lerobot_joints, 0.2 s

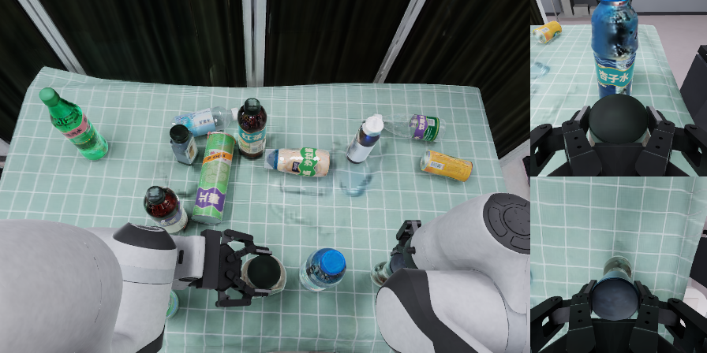R joints 7 -19 -9 -168 -5 149 45, 334 -254 136, 0 0 -100, -100 -6 -1, 41. L joints -27 10 11 -157 -99 121 120, 319 -7 92, 2 -87 -49, -100 -2 0, 61. Camera 218 15 844, 37 -2 -93, 4 -100 4
{"right_j1.pos": 6.9, "right_j2.pos": -19.2, "right_j3.pos": -9.4, "right_j4.pos": -167.8, "right_j5.pos": -5.5, "right_j6.pos": 148.9, "right_j7.pos": 44.6, "right_grip.pos": 48, "left_j1.pos": -26.7, "left_j2.pos": 10.3, "left_j3.pos": 11.4, "left_j4.pos": -157.1, "left_j5.pos": -99.0, "left_j6.pos": 120.5, "left_j7.pos": 119.8, "left_grip.pos": 72}

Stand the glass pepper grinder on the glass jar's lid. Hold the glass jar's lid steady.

{"right_j1.pos": 6.8, "right_j2.pos": -18.8, "right_j3.pos": -9.3, "right_j4.pos": -167.7, "right_j5.pos": -5.7, "right_j6.pos": 149.0, "right_j7.pos": 44.7, "right_grip.pos": 1, "left_j1.pos": -26.8, "left_j2.pos": 10.8, "left_j3.pos": 11.3, "left_j4.pos": -156.9, "left_j5.pos": -99.4, "left_j6.pos": 120.6, "left_j7.pos": 120.2, "left_grip.pos": 26}
